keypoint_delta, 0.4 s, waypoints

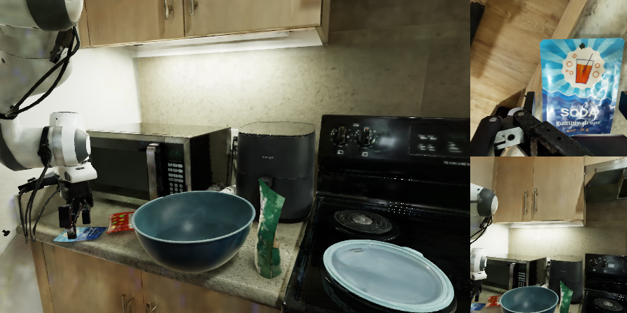R -457 391 734, -1 100 -1, -9 1 100, 87. Camera 406, 0 22 98, 100 0 0

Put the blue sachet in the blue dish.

R497505506498500555506499449
